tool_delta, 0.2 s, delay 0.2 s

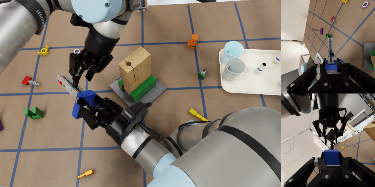R -184 570 246, -75 -6 66, 43 71 56, 55. L -196 540 298, -54 75 -38, 58 65 49, 42. Camera 809, -4 91 41, 100 4 0

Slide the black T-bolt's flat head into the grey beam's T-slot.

R500500500500500500459 L499500515502499500500
